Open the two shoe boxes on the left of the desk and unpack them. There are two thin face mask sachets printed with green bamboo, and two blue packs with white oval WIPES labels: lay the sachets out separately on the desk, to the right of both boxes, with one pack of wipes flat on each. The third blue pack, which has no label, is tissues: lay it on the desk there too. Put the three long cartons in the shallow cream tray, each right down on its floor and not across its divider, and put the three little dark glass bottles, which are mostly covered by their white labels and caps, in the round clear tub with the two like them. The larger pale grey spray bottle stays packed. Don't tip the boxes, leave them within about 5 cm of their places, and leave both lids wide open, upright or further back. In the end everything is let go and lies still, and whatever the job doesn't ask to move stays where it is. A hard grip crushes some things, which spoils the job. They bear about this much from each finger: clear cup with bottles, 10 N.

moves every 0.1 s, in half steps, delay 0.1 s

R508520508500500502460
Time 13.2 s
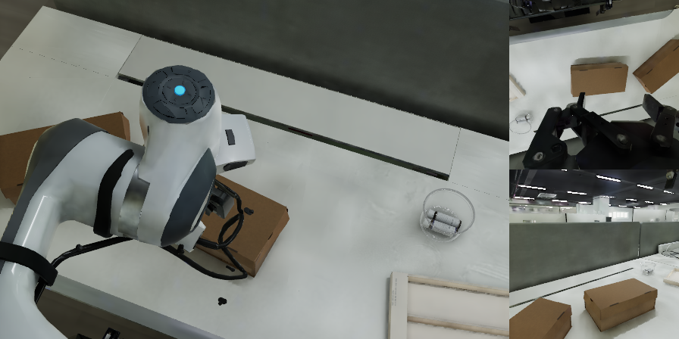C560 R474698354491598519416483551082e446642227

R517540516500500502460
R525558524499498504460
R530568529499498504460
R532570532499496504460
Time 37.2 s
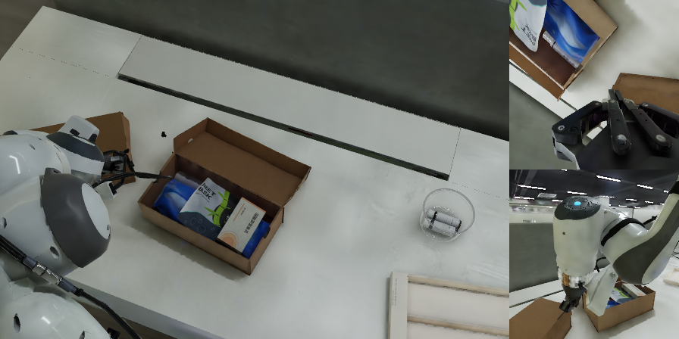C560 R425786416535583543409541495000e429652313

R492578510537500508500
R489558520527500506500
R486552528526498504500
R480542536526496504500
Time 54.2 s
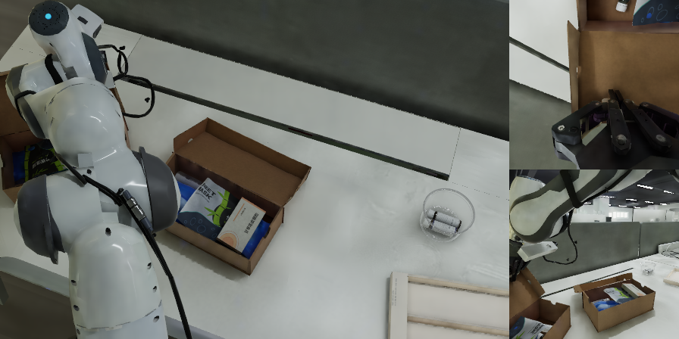C560 R401766474490591541403500476000e447679341

R483520537502500500500
R485516531
R486514526
R487510522
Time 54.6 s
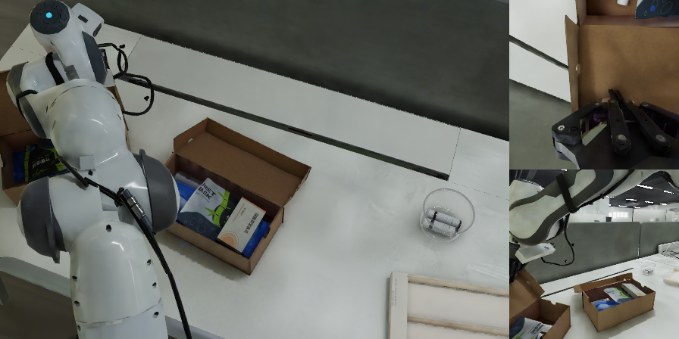C560 R400768476490591541403500477000e446682342

R487508520
R488508518
R488508518
R490502518
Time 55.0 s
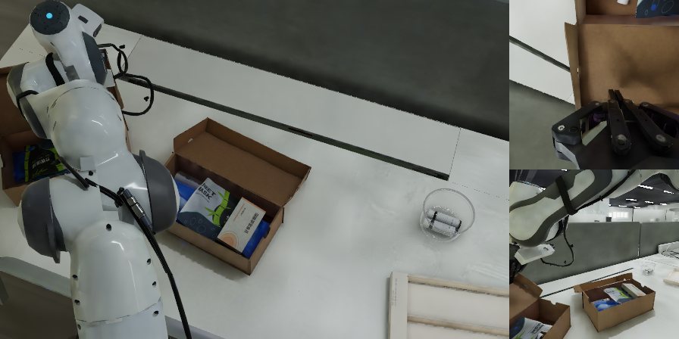C560 R400769476490591540403500477000e446684342

R493490521
R497478522
R502472519
R503476513
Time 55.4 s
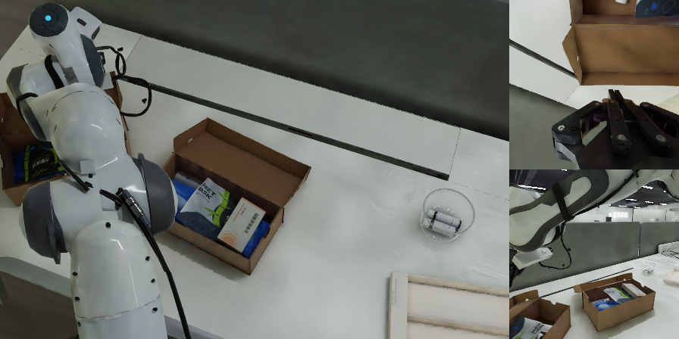C560 R398771478490591540403500476000e445687343

R503486505
R502496500
R501502496
R501504496
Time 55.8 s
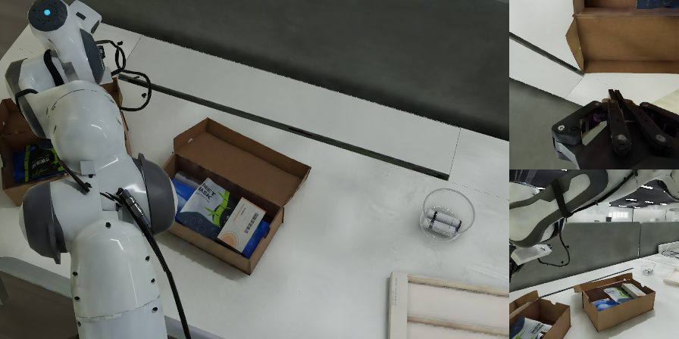C560 R398769479490590541403500477000e445687343

R501504496
R501502496
hold
hold
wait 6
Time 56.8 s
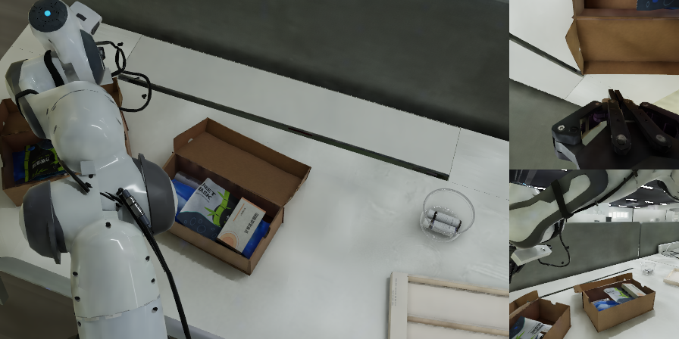C560 R398769479490591541403500476000e445687343

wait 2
R488500479495500497540
R474502461491500494540
R464504443488502491540
R460504434484504488540
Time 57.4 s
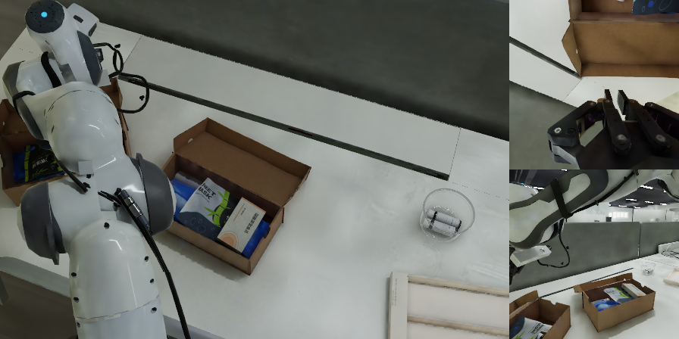C560 R395770476490592539403500475020e443686343

R464502431484506488540
R471502430485508486540
R475504431485508486540
R477504431485510486531
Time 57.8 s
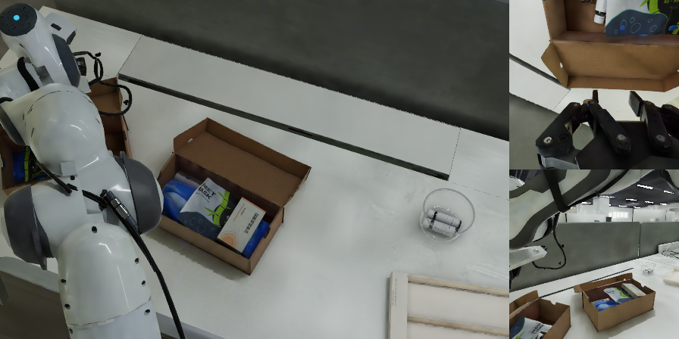C560 R387772466494595531404503474055e439683340

R476504433485510486522
R474504435485510486513
R474504435485508486505
R473504437485508484500
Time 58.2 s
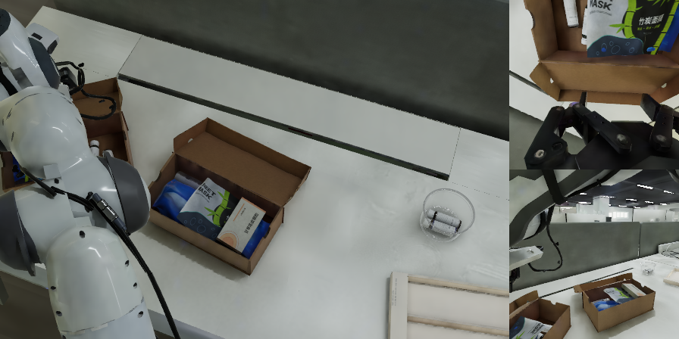C560 R382773457499597524404505474078e436681338

R473502437487508485500
R471502438487510485500
R470502440487510487500
R470502440487508487500
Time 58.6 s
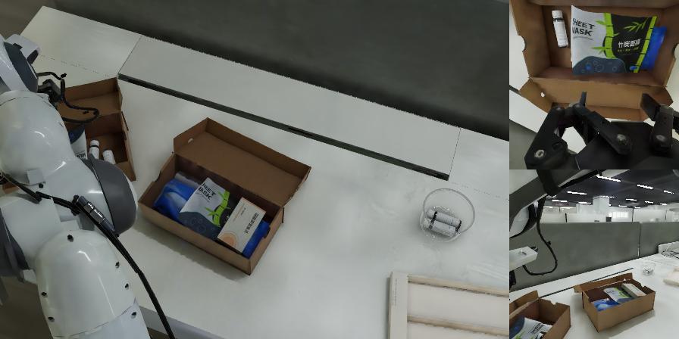C560 R375775445505599515404509474078e432680336

R473500447489508487500
R475498455490508488500
R477498464492508490500
R486496482495508493500
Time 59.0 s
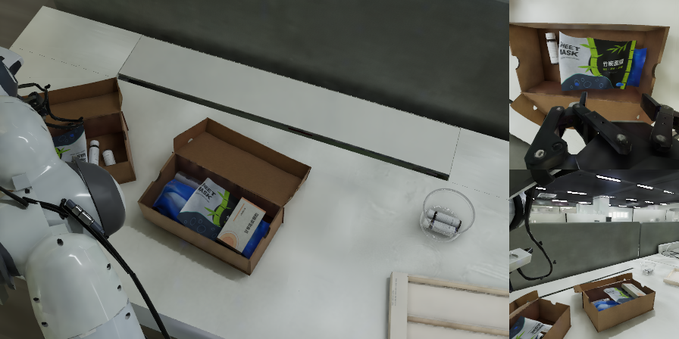C560 R370776436510599509404512474078e428679334

R488496489497508493500
R492496492497508493500
R490498492497508495500
R487498493497508495500
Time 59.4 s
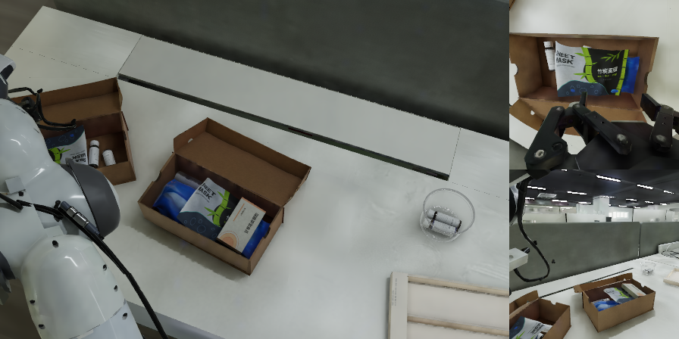C560 R369776433512599506405514474078e427679334

R485500493497508495500
R485500495497508495500
R483502494499508496500
R485504501498508498500
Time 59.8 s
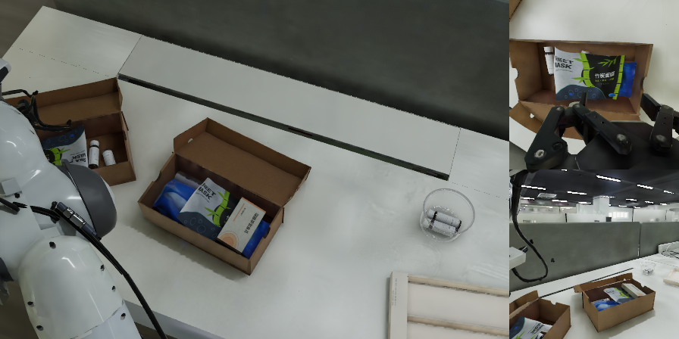C560 R367775431514599504405515473078e426679333

R489504504500508498500
R492504508500508498500
R493504511500508498500
R493504511500508498500
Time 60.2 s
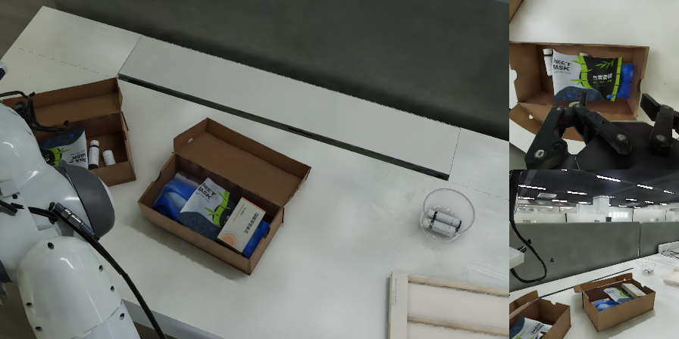C560 R367775430515599504405515474078e425679333

R493504511502508498500
R491504512502506500500
R491500512
R493494511
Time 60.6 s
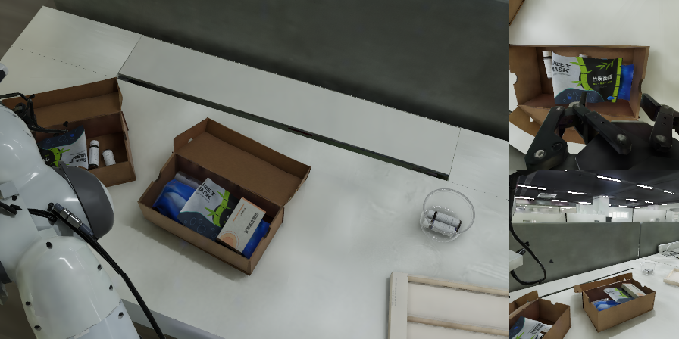C560 R366777430516599503404516476078e425681333

R496492509
R499492504
R500496500
hold
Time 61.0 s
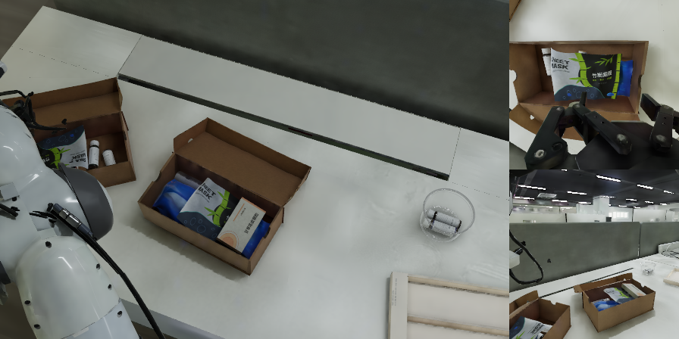C560 R366776432515599504404516477078e424683334

hold
hold
hold
hold
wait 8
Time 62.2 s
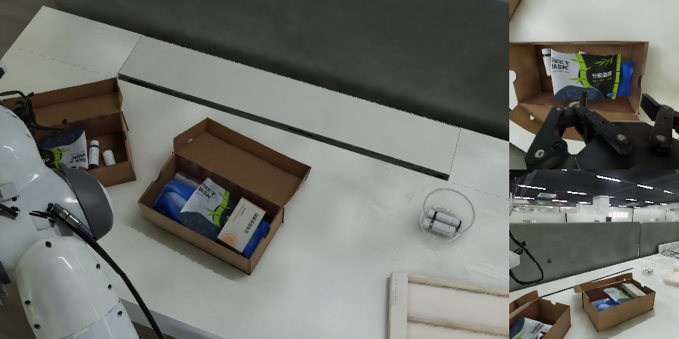C560 R366776431515599503404516477078e425682334

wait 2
R523498505497500512460
R545500510495500523460
R566500515493498533460
R581498514492496537463
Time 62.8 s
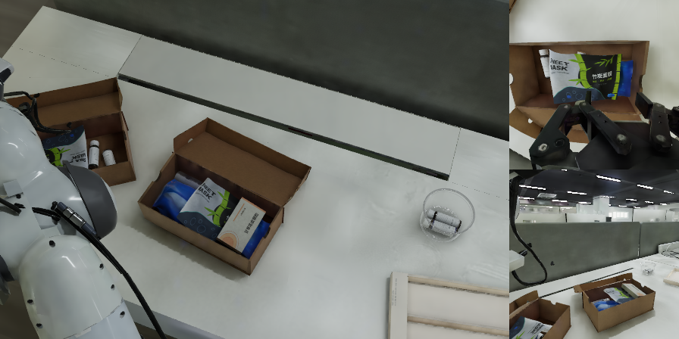C560 R370777433508600501403508478056e429680335

R580496508491496539472
R573494502493496541481
R566494498493494541490
R564494500493494539500
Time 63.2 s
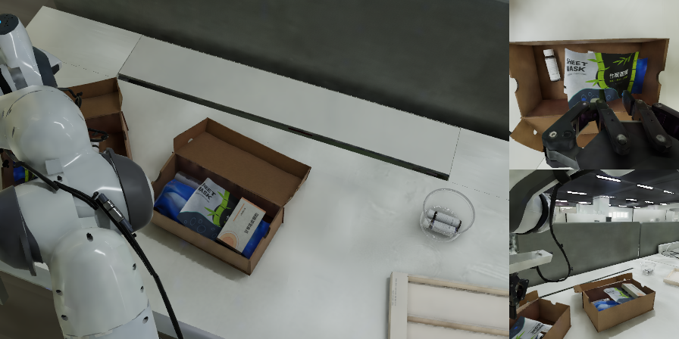C560 R383778436488599496403487479027e442674337

R563494502493494539500
R562494506495494540500
R563494510497496540500
R563494512497496542500
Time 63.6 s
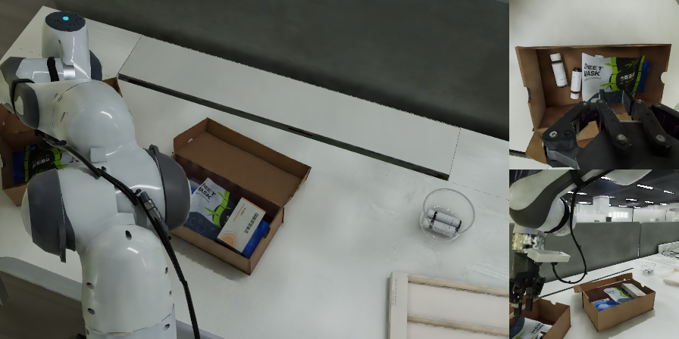C560 R394778436469595491407468480027e455672339

R558496515497496540500
R548498515498496536500
R536500514497496530500
R516500510499496522500
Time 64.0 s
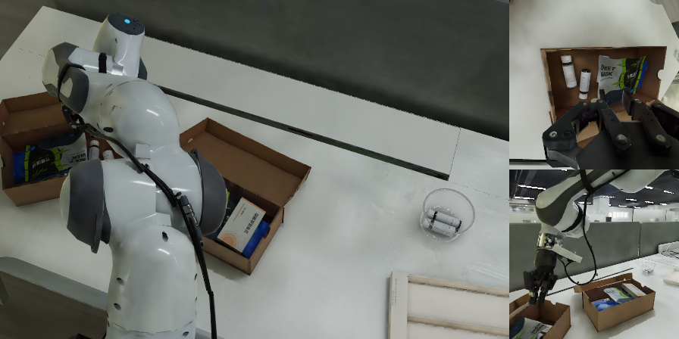C560 R404778438454588489414452482027e465673340

R510498510500496520500
R508496512500494518500
R510494512500494518500
R514494518500496516500
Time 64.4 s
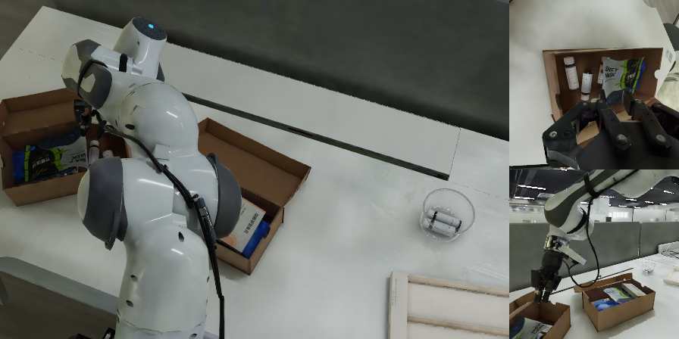C560 R406779437448584487417446482027e469675340

R516494520500496516500
R516494522500496516500
R513494523500496518500
R507494522501498515500
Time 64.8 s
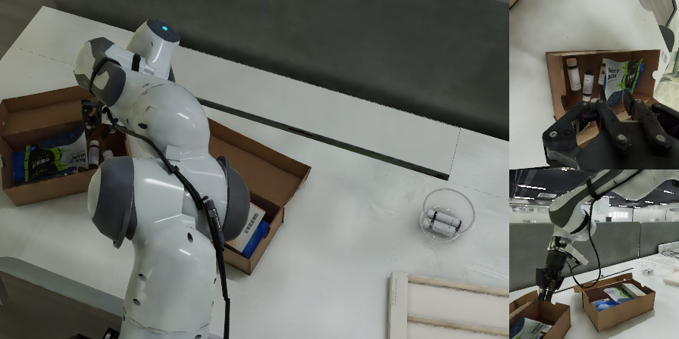C560 R409779437444582486420442482027e472676341

R503494521501498513500
R500492520502498511500
R496492520502496509500
R498492520502496509500
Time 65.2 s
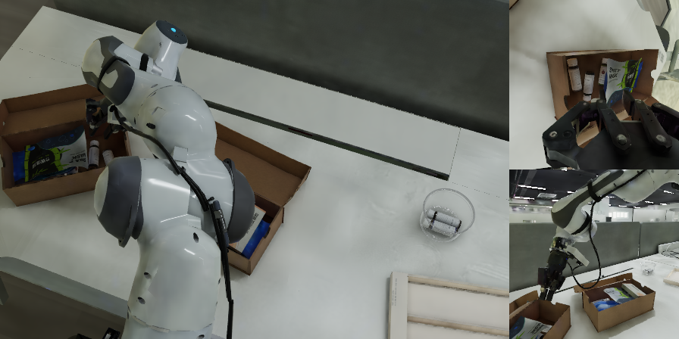C560 R410779438442580485421441483027e473677341

R498492518503498507500
R500496516503498507500
R502498511
R503500507
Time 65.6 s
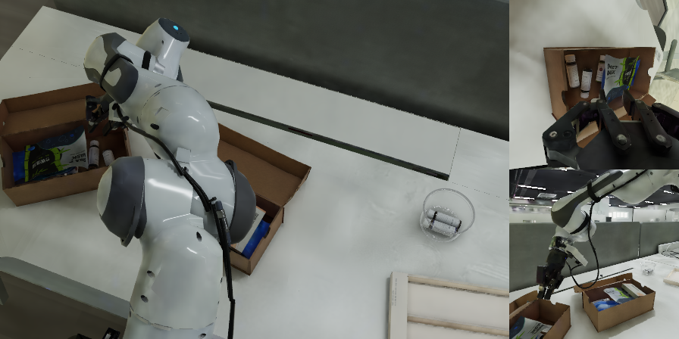C560 R410778440440579486423438482027e474679342

hold
hold
hold
hold
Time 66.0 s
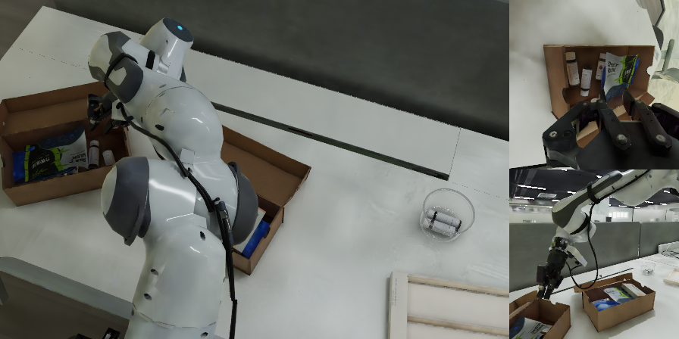C560 R410778440439578486424437481027e475680342

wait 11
R488520497
R476538497500502502500
R466554496
R459566501499504506500
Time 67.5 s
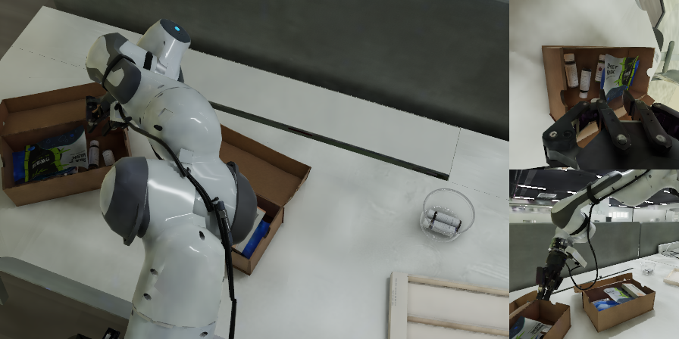C560 R408781439439578484424437481027e474681343

R462566506501504506500
R465558509501504504500
R466548513503504505500
R468540515503504503500
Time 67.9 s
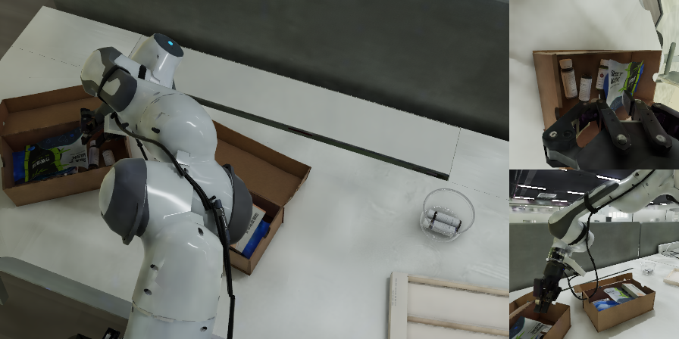C560 R403789436439577483425436482027e472685344

R475528519505504503500
R475524519505504503500
R477522519503504503500
R478522518503504503500
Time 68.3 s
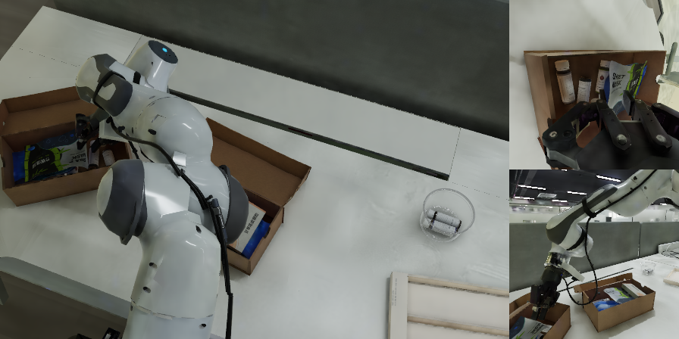C560 R400792436439577483425436482027e471687345

R480520518503504503500
R480518518503504503500
R477516519503506503500
R475514519503506503500
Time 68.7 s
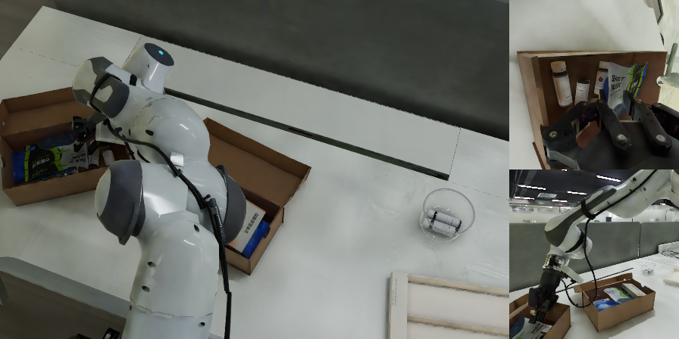C560 R398793435439577482425436482027e470687345

R475512519503506503500
R480512518503506503500
R485510519503506503500
R490510518502506502500
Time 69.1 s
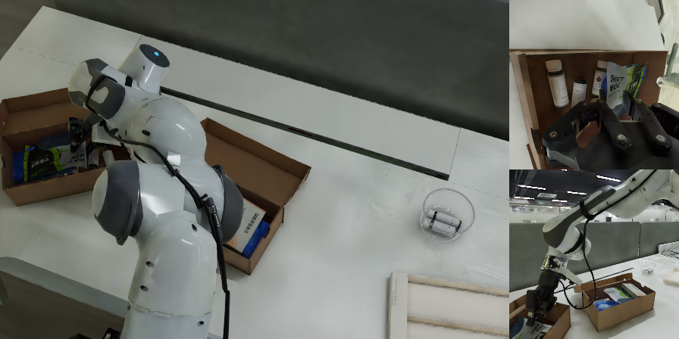C560 R396793435439577483425436481027e469688345

R492510519502506502500
R492510519502506502500
R492508517502506502500
R491506512
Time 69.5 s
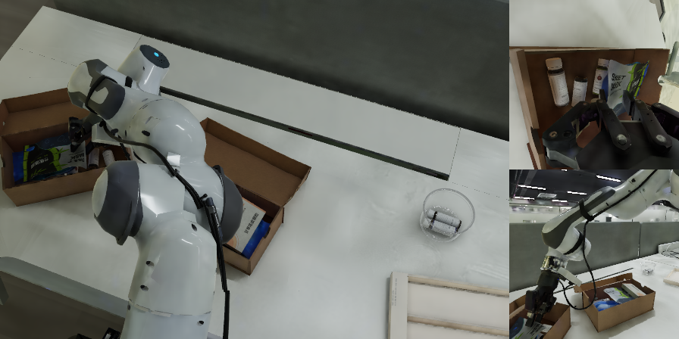C560 R396794436438577484425436481027e469688346

R492502508
R495498505
R498496502
R498496500
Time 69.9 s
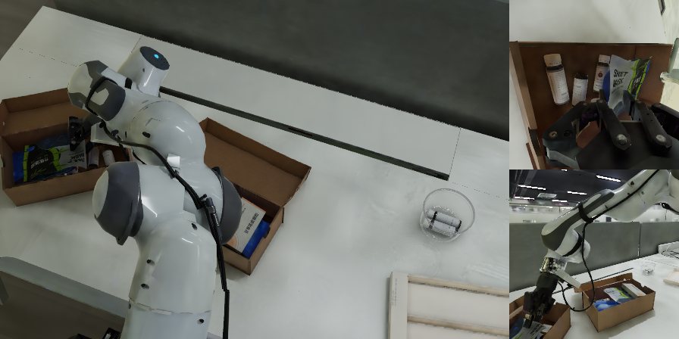C560 R395795438438577485425436482027e469690346

R500496498
R500498498
hold
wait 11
R501498496500500500472
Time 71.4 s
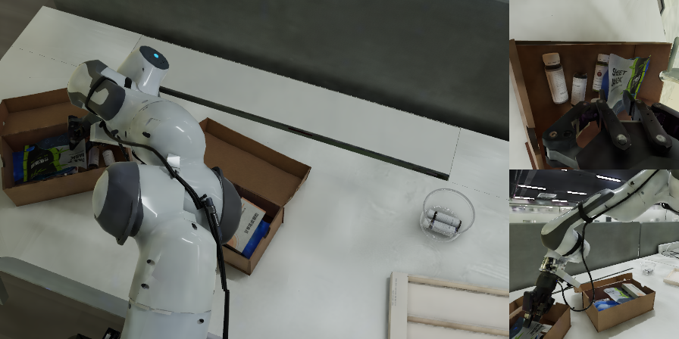C560 R394795438437577485425436482027e469690346

R501498496500500500472
R501498496500500500475
R503498497500500500483
R503500497500500500485
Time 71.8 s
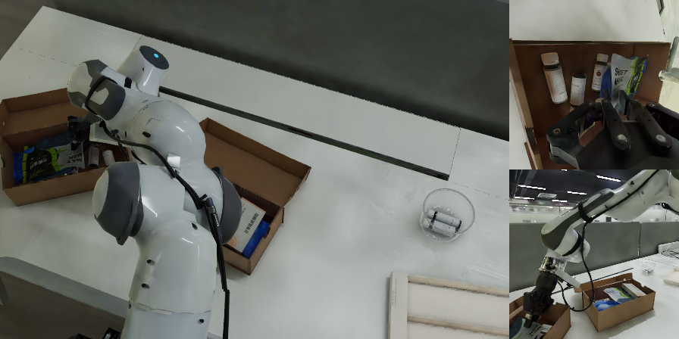C560 R394794438437576486426435482014e469690346

R503500497500500500485
R503502497500498500486
R503502497
R503502497
R503502497
R503502497
R503486497
R503470497
R503454495
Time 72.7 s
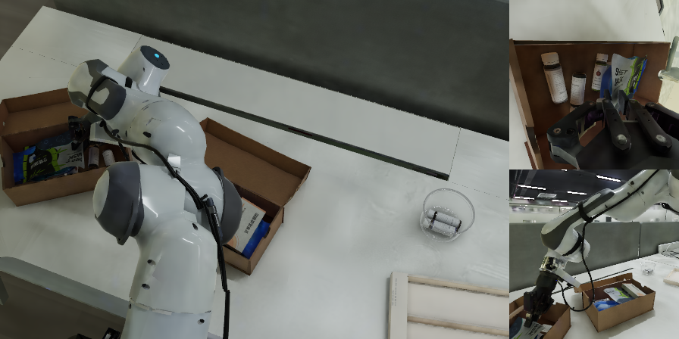C560 R394793438437576486426435483013e469689346

R505444495
R509442496498500502490
R511442496497500505488
R513442495492502517489
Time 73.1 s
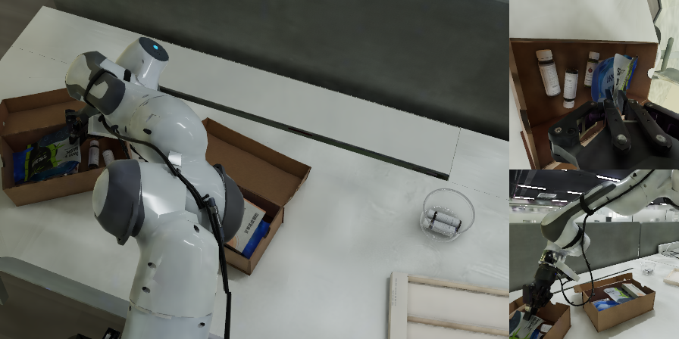C560 R395786438436575486427434481009e471686345

R513442495490502526490
R517444498490500535492
R518444500491498539493
R515446505493498541495
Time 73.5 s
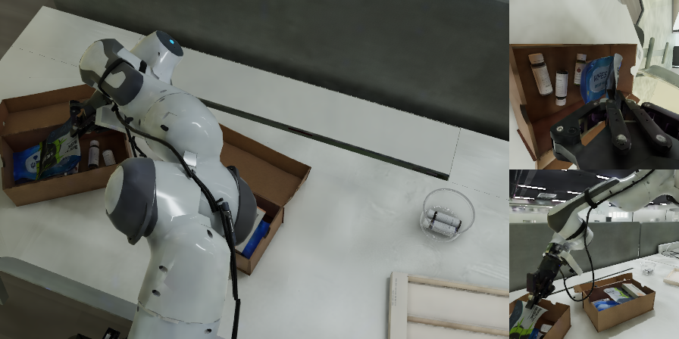C560 R398777437427566482435425486004e476685343

R508446512492500545500
R498458516496500536500
R493474521499500524496
R487484522500500516496
